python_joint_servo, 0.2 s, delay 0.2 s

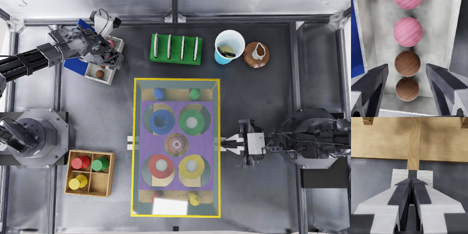R joints 5 -2 76 4 -42 -2, -20 -157 62, -6 84 -53, 100 6 0, 0. L joints 46 12 27 10 55 -34, 267 256 41, 4 16 -99, -27 -95 -17, 40. Camera -2 -7 865, 9 1 -100, 0 -100 -1
right.servo_j([0.082, -0.031, 1.330, 0.066, -0.738, -0.040])
right.gripper.move(0.000)
left.servo_j([0.802, 0.212, 0.475, 0.182, 0.965, -0.585])
left.gripper.move(0.040)

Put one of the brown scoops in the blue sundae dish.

left.servo_j([0.811, 0.245, 0.498, 0.189, 0.910, -0.585])
left.gripper.move(0.039)
